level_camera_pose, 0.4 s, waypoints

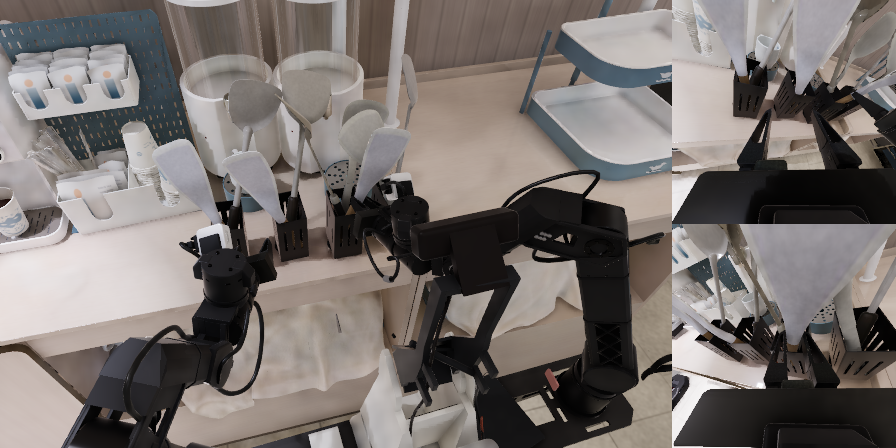R 45 609 605, -49 17 86, 86 28 43, 20. L -144 601 487, 4 27 96, 94 -34 6, 50. Camera 769, 0 74 67, 100 0 0
R511652401451517586586528543020 L464650372504527596594466506050

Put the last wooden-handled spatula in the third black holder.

R511655401452519585586527543000 L464650372504527596594467505050
